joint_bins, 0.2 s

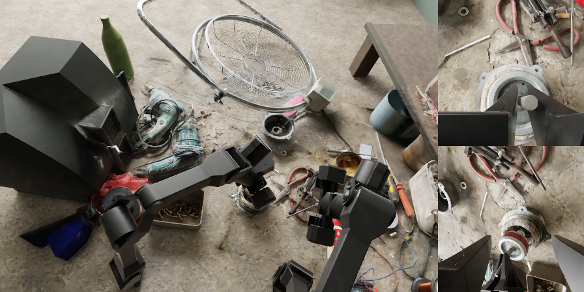R joints -28 59 72 -85 -20 72, 187 -263 239, 43 16 -89, -90 16 -40, 54. L joints -51 102 85 -39 6 8, 274 -136 159, 26 -49 -83, -88 -48 1, 5. Camera -85 -18 898, 54 2 -84, 7 -100 3

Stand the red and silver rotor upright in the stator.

128 128 128 128 128 128 160 127 129 120 136 128 128 0
